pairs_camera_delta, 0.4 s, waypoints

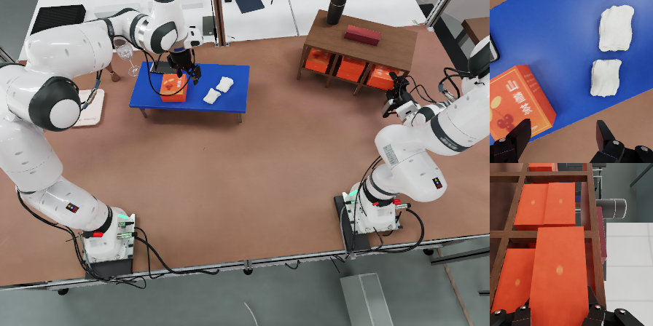R 636 -371 1224, -22 -87 43, -4 -43 -90, 50. L -234 -345 1149, 3 43 90, 86 44 -24, 75. Camera 1136, -2 -43 -90

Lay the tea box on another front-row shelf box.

R: position x=+5 y=-1 z=+12 rotation rx=-0.1 ry=-1.2 rz=+1.0 grip=-39 | L: position x=+0 y=+0 z=+0 rotation rx=+0.0 ry=+0.0 rz=+0.0 grip=+1
